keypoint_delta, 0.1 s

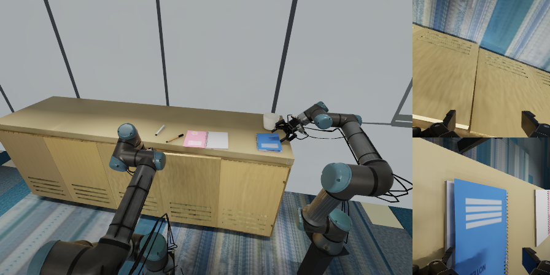R 447 666 1100, -70 71 11, -70 -71 11, 88. L -348 688 896, -6 86 51, -99 2 -16, 88. Camera 719, 0 52 85, 100 -1 0

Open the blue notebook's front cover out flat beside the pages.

R499499501
